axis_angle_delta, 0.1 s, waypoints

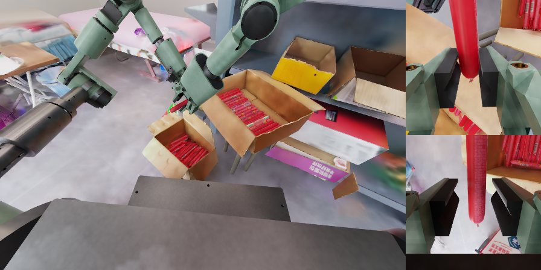R 487 120 558, 31 53 -79, -51 -61 -61, 30. L 564 83 542, -29 -55 -78, 48 62 -62, 15. Base. Head 5 52. Camera 108 5 876, 61 6 -79, 9 -100 0

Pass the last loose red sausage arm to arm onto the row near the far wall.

right position: 0.0 0.5 -0.6; gripper: 0.0
left position: 0.0 0.0 0.0; rotation: -0.02 0.83 0.56 0.2; gripper: 1.1
base: 0.0 0.0 0.0
head: -0.2 -0.1
